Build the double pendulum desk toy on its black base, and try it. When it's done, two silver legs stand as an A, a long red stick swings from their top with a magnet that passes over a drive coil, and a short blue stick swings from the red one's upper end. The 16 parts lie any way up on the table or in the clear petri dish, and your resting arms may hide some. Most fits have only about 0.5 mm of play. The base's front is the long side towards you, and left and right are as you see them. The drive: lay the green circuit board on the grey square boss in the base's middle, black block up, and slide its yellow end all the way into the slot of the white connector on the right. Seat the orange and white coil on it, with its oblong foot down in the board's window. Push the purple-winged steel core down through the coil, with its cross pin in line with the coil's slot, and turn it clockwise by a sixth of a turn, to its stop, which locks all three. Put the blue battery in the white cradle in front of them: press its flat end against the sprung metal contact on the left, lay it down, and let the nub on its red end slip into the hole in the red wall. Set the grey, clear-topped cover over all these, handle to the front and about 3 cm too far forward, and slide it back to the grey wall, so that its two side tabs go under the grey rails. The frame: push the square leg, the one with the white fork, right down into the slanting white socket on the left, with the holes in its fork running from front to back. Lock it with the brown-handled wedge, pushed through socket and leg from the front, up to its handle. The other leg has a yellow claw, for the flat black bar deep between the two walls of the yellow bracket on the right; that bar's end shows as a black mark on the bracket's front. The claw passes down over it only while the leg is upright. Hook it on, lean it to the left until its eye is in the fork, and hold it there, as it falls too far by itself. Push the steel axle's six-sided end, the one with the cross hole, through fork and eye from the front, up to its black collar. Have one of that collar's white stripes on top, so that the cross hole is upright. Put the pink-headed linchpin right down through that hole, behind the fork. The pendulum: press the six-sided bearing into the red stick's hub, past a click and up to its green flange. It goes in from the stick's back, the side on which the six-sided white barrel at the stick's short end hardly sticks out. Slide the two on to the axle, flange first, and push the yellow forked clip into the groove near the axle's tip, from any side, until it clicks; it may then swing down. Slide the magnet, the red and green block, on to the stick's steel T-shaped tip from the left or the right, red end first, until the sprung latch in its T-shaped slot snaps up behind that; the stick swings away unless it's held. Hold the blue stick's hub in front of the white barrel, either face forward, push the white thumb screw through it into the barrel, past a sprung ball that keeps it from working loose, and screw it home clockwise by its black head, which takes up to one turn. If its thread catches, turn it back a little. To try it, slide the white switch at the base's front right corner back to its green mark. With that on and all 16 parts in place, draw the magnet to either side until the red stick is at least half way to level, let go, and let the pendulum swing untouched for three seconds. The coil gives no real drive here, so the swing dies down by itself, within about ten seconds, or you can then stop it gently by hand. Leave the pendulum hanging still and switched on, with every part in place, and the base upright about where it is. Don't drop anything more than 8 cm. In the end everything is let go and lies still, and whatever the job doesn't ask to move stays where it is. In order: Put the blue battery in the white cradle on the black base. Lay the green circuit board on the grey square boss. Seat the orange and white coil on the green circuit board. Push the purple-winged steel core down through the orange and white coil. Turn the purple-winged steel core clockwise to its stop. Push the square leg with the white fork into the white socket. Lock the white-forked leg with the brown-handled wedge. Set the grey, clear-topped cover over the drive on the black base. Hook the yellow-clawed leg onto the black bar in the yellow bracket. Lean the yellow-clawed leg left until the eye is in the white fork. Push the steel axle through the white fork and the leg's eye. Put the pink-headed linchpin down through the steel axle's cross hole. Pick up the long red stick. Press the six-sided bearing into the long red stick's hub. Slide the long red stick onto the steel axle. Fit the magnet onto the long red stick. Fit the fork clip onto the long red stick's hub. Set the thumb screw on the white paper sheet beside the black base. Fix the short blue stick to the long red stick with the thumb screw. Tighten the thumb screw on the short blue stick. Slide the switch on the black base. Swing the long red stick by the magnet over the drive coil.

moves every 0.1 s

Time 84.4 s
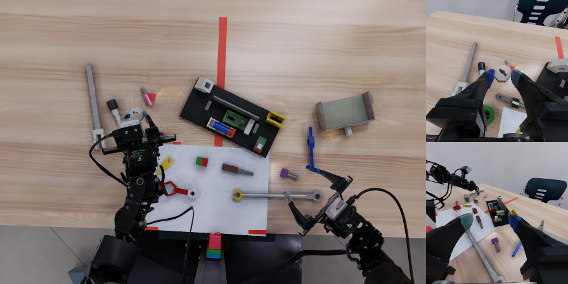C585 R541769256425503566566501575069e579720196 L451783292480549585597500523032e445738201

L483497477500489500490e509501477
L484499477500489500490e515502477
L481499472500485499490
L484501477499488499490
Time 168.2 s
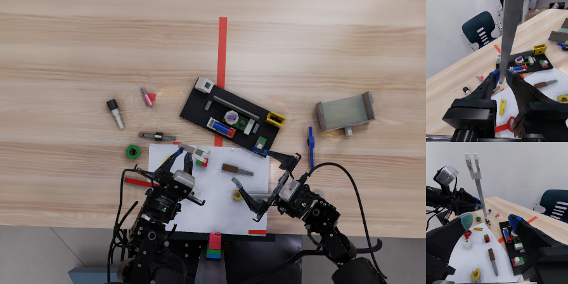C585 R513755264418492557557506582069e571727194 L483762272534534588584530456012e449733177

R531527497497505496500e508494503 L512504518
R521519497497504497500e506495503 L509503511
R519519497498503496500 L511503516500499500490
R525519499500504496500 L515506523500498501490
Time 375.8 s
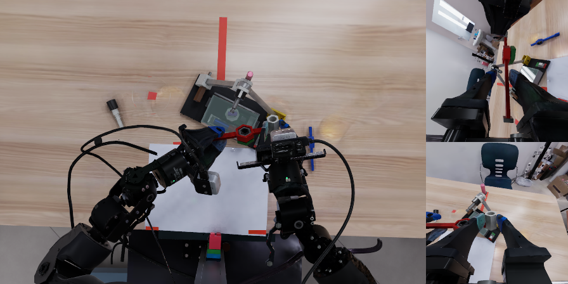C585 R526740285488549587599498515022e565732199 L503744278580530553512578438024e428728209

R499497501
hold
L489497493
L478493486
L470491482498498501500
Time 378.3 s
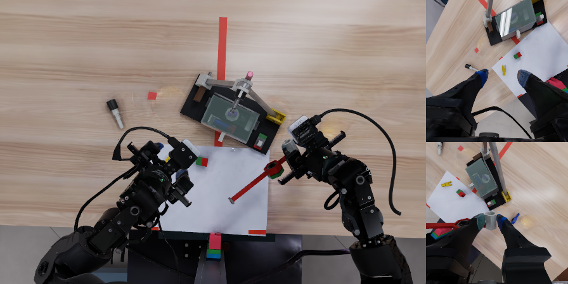C585 R537763274458584535578514562022e576723204 L476757266517589541571518432057e428728212

R510500498497496501490 L504519501486487504500
R506500502 L506519502486487503500
R501499501 L505520502486487503500
R500498501 L503521503487487504500
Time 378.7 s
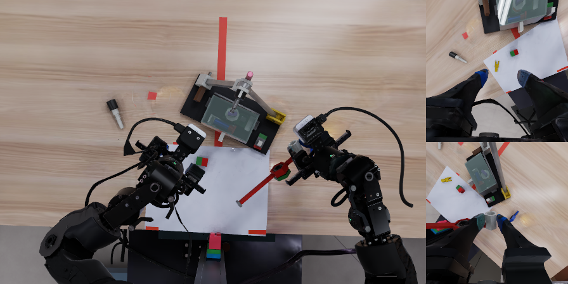C585 R540763274457584533577515562022e577722205 L478765266508597525583507444057e431726223

L505523504486486505500
L510524503486487504500e518494528
L513526505487487504500
L515529506487487504500
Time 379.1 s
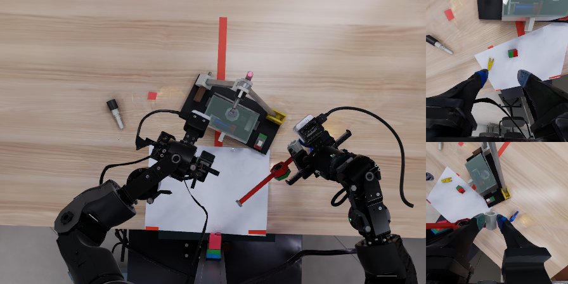C585 R540763274457584533577515562022e577722205 L483775268501600506592502460057e438725233

L511518503491492502500
L508515502493493502500
L509516504493492502500e517496513
L512517503493493502500e519495514
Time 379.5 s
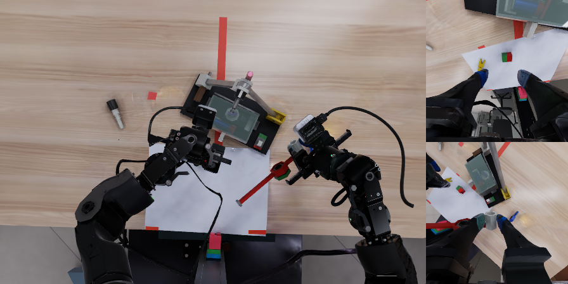C585 R540763274457584533577515562022e577722205 L487782268499600493596499471057e446725237

L506513505495495503500
L504507502497497502500
L504506502498497501500
L505506502497497501500
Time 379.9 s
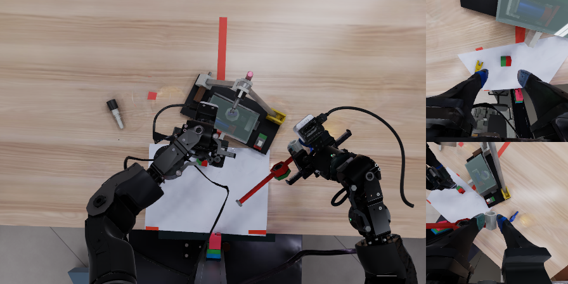C585 R540763274457584533577515562022e577722205 L489786269497599488597500476057e451725239

L506506501497497500500
L505506502498498500500e508494508
L505506502498498500500e508493508
L502506504498498502500
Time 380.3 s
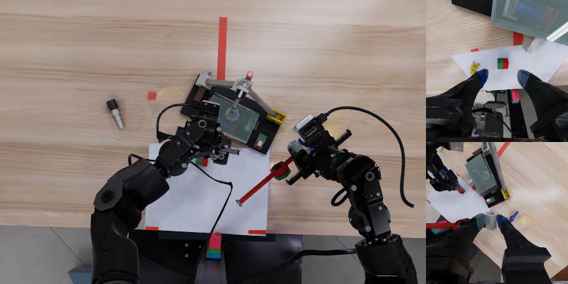C585 R540763274457584533577515562022e577722205 L491789269497599484598499480057e454724241

L503505502498498501500
L502502501
L502500501
L502499501
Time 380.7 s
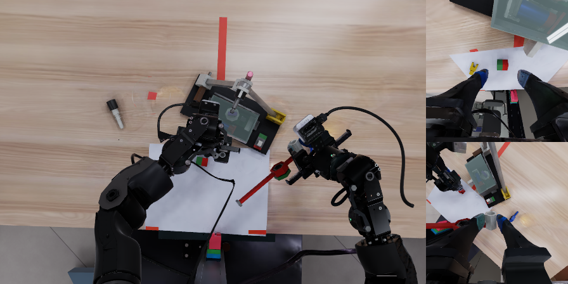C585 R540763274457584533577515562022e577722205 L491790270497598482598500482057e456723242

L502499501
L502499501
L502499501
hold
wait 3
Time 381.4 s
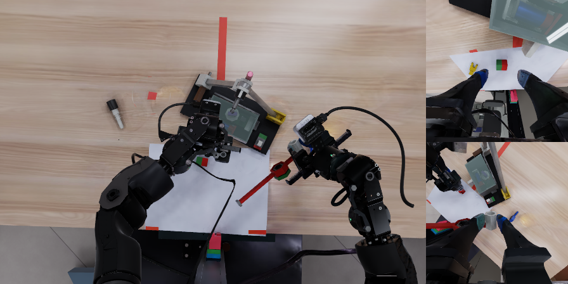C585 R540763274457584533577515562022e577722205 L491789270497598483598500481057e457723242

L500509498500500500480
L499517495500500500480
L498516493499499500489
L498515492
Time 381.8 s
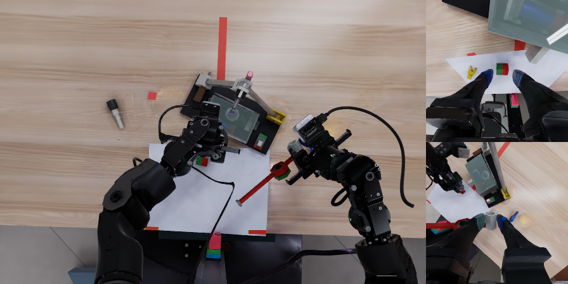C585 R540763274457584533577515562022e577722205 L491793269497599484598500481038e458724241

L499513494
L500512494
L500509495
L500508496
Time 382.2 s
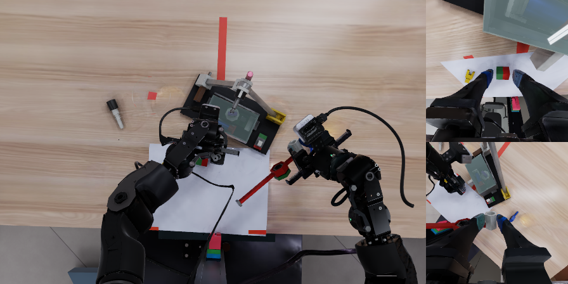C585 R540763274457584533577515562022e577722205 L491797269497599484598500481038e459725240

L500508496
L499509495
L499509495
L500506496
